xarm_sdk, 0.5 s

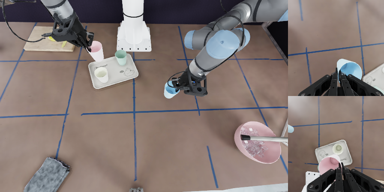R 326 -228 229, 1 14 -99, -1 -99 -14, 6. L 534 223 154, -2 -14 -99, -13 -98 14, 6. Camera 807 3 704, -40 7 -91, 6 100 5
right.set_servo_cartesian([326.2, -228.5, 228.5, -171.9, -0.2, -0.7])
right.set_gripper_position(55)
left.set_servo_cartesian([534.3, 222.6, 154.4, 172.0, 0.0, -7.6])
left.set_gripper_position(60)

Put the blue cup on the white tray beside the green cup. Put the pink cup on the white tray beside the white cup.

right.set_servo_cartesian([276.5, -270.1, 105.6, -172.0, -0.2, -0.8])
right.set_gripper_position(0)
left.set_servo_cartesian([404.3, 68.1, 153.0, 171.7, 0.0, -13.1])
left.set_gripper_position(0)
